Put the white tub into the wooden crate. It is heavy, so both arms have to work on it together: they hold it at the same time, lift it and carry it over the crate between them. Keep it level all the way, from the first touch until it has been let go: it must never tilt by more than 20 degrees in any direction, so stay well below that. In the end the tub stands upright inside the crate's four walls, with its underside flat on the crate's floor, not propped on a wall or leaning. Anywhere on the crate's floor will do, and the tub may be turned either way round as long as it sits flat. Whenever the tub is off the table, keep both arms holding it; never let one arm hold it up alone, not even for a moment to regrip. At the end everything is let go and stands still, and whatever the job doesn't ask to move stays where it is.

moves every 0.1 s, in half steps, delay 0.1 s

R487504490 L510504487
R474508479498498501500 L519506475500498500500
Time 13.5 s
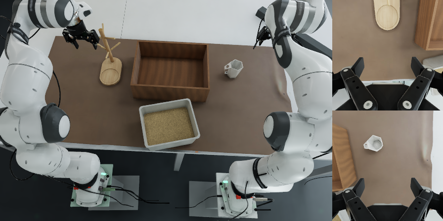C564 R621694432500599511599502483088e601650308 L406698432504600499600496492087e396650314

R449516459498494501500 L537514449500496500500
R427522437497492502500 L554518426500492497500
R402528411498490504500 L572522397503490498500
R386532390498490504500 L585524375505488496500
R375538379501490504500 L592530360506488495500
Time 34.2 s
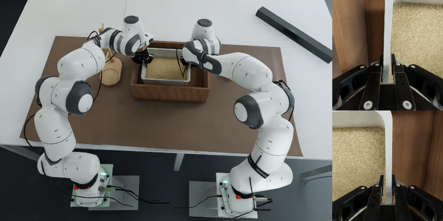C564 R533759450488599502599513493026e586667340 L470755457511599503599490497023e407666350

R500500500500500500507 L500500500500500500500
R500512497 L502536486493502500500
R503534488493500498500 L504564479488502501500
R507554480490500497500 L507588470484502502500
R507562477490500497500 L507602467482504503500
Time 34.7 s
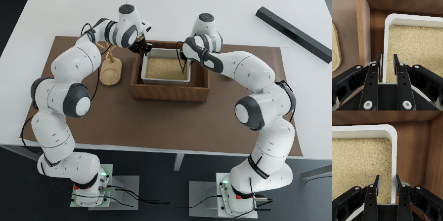C564 R532751453486599507599514493033e587666339 L469742461512599512599488498025e406664347

R507564477490500497500 L509604466481504505500
R507564477490500497500 L509604466481504505500
R507560480490500497500 L510594470484504502500
R506546488493500498500 L511570482488502501500
R503528498 L508538491
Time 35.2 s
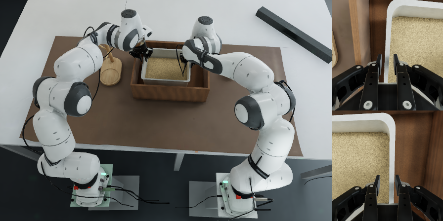C564 R533758449488599502599512493033e586666339 L469754457510599503599490498025e407665349

R502510503 L507508500
R502498506 L502488503
R502492506 L500482503
R504492505 L497484502
R502494503 L496488501
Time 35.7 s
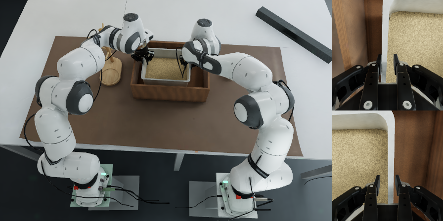C564 R533760450488599502599513493033e586667340 L470756457511599503599489497025e407667351

R504494502 L494494499
R503494500 L496498498
R503494500 L496502498
R503494500 L495504496
R503494500 L495504496
R502496499 L495504496
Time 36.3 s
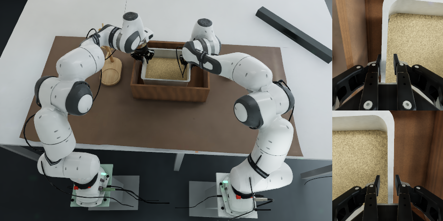C564 R533760450488599503599513493033e586667340 L470755457511599504599489498025e407666350

L495504496
L496504498
L496504498
L497502500
hold
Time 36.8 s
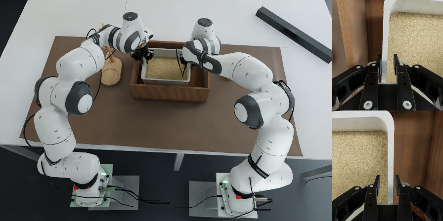C564 R533759450488599503599512493033e586667340 L470755457511599503599490498025e407666350

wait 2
R500492497 L498492501
R503484498 L498484501
R504462499 L497462500
R507444500 L496440501
R510414500 L494410502
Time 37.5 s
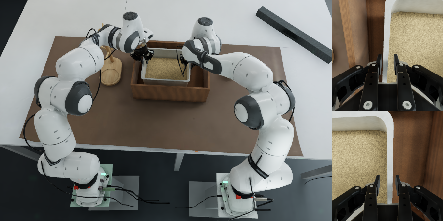C564 R534756450488599503599512493033e587666339 L469753456510599503599490498025e407665349

R511396502 L495386504
R511382502 L498374504
R511378502 L501370504
R507392502 L504384505
R504408502 L508400504498502494500
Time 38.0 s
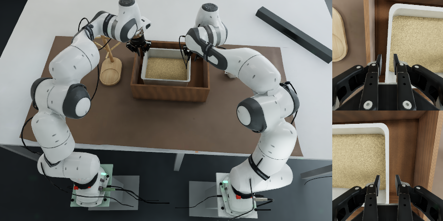C564 R537733449490599503599510492033e587663335 L465730456507600505600493499025e407663346

R500432503498498507540 L514426505497504492540
R496450505498498507540 L518444504497504492540
R494474505498498507540 L521466504497504492540
R491488504498498507540 L524482505497504492540
R488498504498498507531 L524492505497506492537
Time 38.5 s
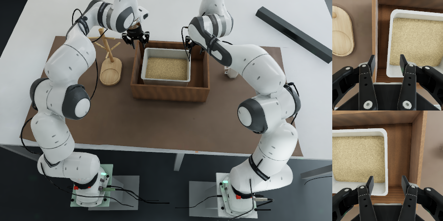C564 R539724449490599504599510492069e588663335 L464721456507600505600493499062e407662345

R488502504498498507519 L524498505497506492525
R488502504498498507507 L524498505497506492513
R488502504498498507500 L524498505497506492500
R488502504498498507500 L522498506497504492500
R488502504498498507500 L516500505498504494500
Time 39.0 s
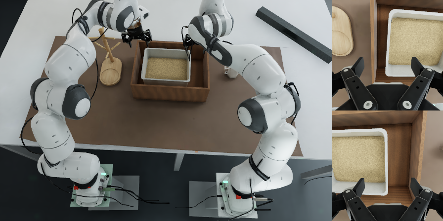C564 R538724449490599503599511492087e588663335 L466721456509600504600491498087e407663346

R491504504 L509500506
R494504505 L505500504
R496504505
R500502503
L498498497
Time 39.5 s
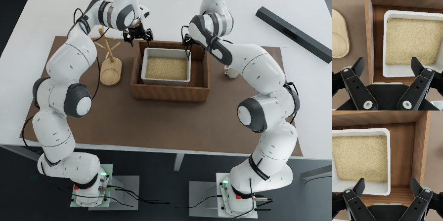C564 R537725450487599502599513492087e588663336 L468721457511599503599489497087e407664347

L498498497
L498500497
L498500497
L498500497
L498500497
L498500497
L498500497
L498500497
L498500497
L498500497
L498500497
L498500497
L498500497
L498500497
L498500497
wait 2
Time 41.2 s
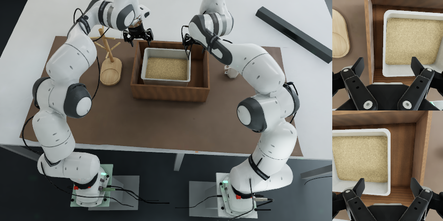C564 R537725450487599502599513493087e588664336 L468721457511599503599489497087e407664347

hold
hold
hold
hold
hold
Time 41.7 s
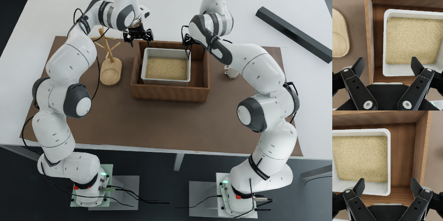C564 R537725450487599502599513493087e588664336 L468721457510599503599490497087e407664347

done
